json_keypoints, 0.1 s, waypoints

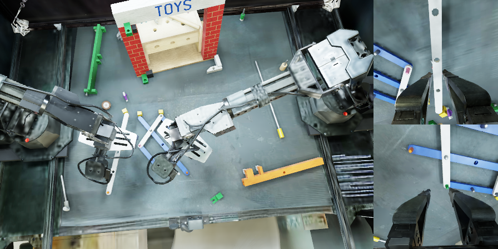R -105 10 67, 2 2 -100, 65 76 3, 28. L -75 210 59, 4 2 -100, 24 97 3, 14. Camera -290 14 818, 32 -2 -95, -8 -100 -1
{"right": {"points": [-107.9, 7.8, 186.9, -120.6, -7.7, 66.2, -89.3, 28.6, 67.7]}, "left": {"points": [-79.5, 208.1, 179.3, -71.2, 226.6, 59.8, -79.1, 193.8, 58.9]}}

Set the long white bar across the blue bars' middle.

{"right": {"points": [-111.3, -37.3, 203.1, -122.6, -43.5, 81.3, -87.4, -10.6, 86.0]}, "left": {"points": [-71.1, 148.0, 187.2, -65.0, 157.8, 67.3, -71.9, 139.0, 67.1]}}
